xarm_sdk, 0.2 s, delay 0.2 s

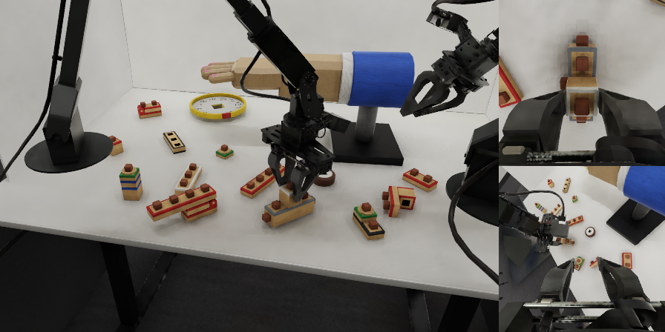R 226 -226 210, 13 62 -77, 76 -56 -33, 46. L 152 -25 65, -2 1 -100, -71 -70 1, 31. Camera -451 -73 476, 84 17 -52, 20 -98 0
right.set_servo_cartesian([226.3, -225.7, 209.7, -156.7, -32.8, 40.2])
right.set_gripper_position(584)
left.set_servo_cartesian([152.4, -24.8, 65.0, 179.6, 1.3, -45.5])
left.set_gripper_position(385)

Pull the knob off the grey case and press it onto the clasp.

right.set_servo_cartesian([224.4, -206.3, 200.5, -154.9, -41.8, 49.9])
right.set_gripper_position(579)
left.set_servo_cartesian([167.1, -36.2, 118.0, 177.5, -5.9, -53.0])
left.set_gripper_position(0)
